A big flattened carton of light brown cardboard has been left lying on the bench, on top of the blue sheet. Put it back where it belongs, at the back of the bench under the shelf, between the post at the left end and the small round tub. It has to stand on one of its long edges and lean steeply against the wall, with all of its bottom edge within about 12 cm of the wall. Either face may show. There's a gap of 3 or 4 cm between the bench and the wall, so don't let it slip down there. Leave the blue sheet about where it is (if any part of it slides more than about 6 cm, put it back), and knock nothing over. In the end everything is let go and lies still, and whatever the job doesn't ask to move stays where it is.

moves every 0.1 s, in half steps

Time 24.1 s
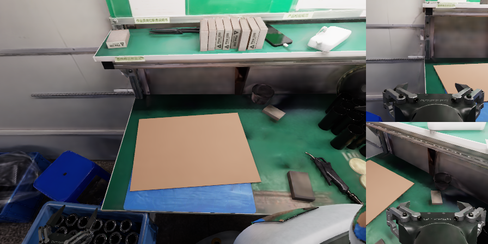C551 R637606357452560564579499561102e671563220 L419641289506522597600498495102e485661181

R479522501 L516498499500498491500
R459542503 L535498497501498483500
R442556501e498484508 L542498496502498481495e539478465
R439556502e500478513 L542498496501496479495e538468454
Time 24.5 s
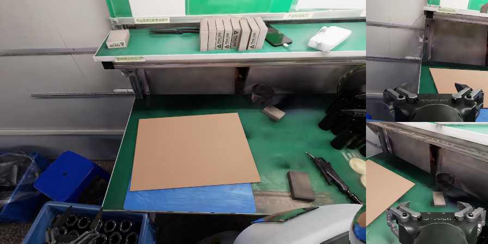C551 R630613358452559565580498560102e672562221 L425640288506520598599487497100e490659178

R443560499496494500500 L545504495499498479494
R440556500496490503500 L546500497500498480500
R441554503496488503500 L545498499501498479495e541474471
R439554502496486500500 L545498499501498479500e539464461
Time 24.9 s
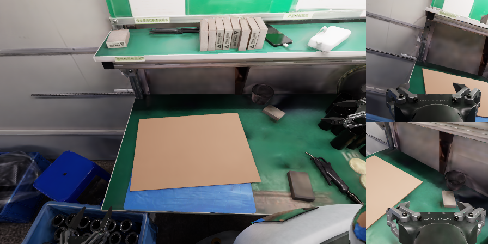C551 R619623359448559561576499565102e676562228 L433639288507518598596471498094e499655173

R437552506496486500500 L545504495499498479495
R437550506496486503500 L544502496500498480500
R437548506496484503489 L544500496500496480500e539452459
R438548508497484501489 L544504496500496478500e539444454
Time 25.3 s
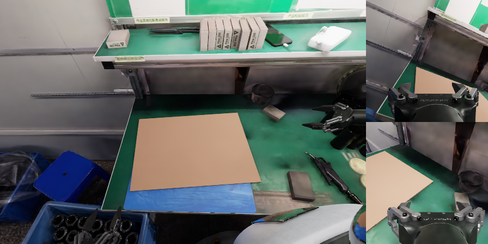C551 R607631361442560555569500573097e681565239 L441639287507516598590457500090e507648167

R438546510497486501484 L546506495499498479495
R438544510497486501490 L546504497500498480495
R438542510497486501486 L545500499501498479494e539454474
R439542513496486503491 L546502497501498479500e535446472
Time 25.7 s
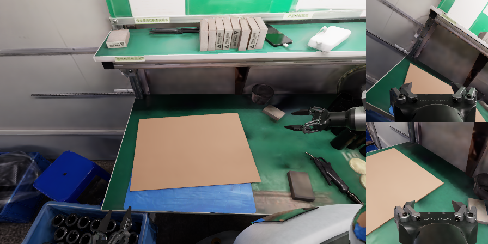C551 R594639364436560548561501579080e686570254 L450639286508514599583444502085e515639161

R438540515496486500486 L545506495500498480495
R439538517496486500491 L544504496501498479500
R435530520499484502487 L543502498501498479495e510400451
R436530523499486502491 L545508495500498478500e503390451
